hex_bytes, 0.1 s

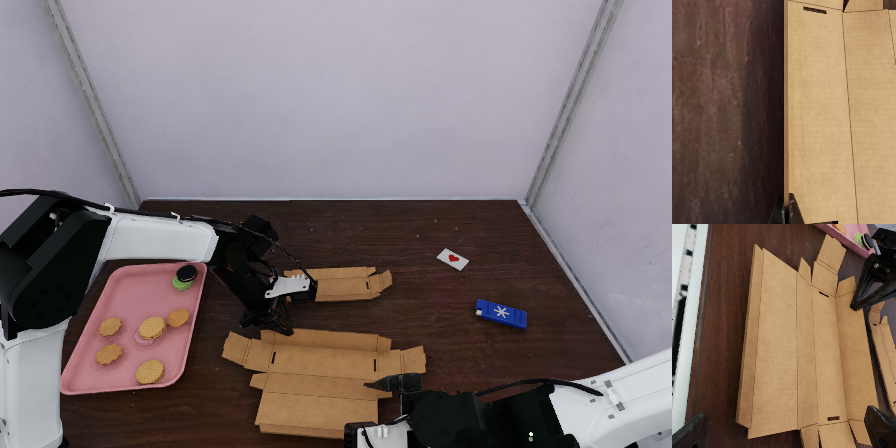R 54 585 247, -68 59 44, 2 -59 81, 94. L -93 622 430, 55 80 -22, -7 -22 -97, 2. Camera 665, 0 64 77, 100 0 0

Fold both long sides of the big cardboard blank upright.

7DF7FD81881980C7ED0007F581C80F86680A841FFF
